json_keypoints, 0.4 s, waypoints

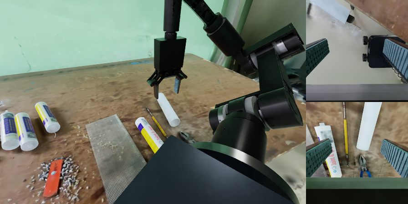R 311 -425 147, 0 0 -100, -45 -89 0, 82. L 372 431 140, 1 -2 -100, -1 -100 2, 84. Base. Head -52 35. Camera 83 -43 435, 49 -64 -59, -79 -61 0
{"right": {"points": [310.9, -424.6, 266.8, 334.2, -379.3, 146.8, 288.1, -470.0, 146.8]}, "left": {"points": [370.7, 433.1, 259.8, 371.2, 378.7, 140.8, 372.0, 483.1, 138.9]}, "base": [0.0, 0.0, 0.000], "head": [-0.906, 0.619]}

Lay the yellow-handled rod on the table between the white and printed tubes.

{"done": true}
